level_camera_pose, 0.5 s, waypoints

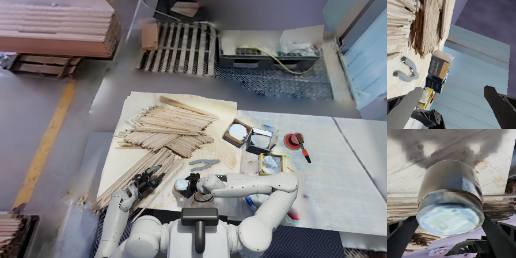R -73 1192 193, -67 73 13, -42 -22 -88, 76. L -186 1134 264, 76 13 64, -14 -92 35, 81. Camera 1297, -1 91 42, 100 1 0
R482798298433573513458478412076 L454783316576513564486408535081

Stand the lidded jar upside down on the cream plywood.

R491793310416547525447435445035 L461784316575513564486408535082
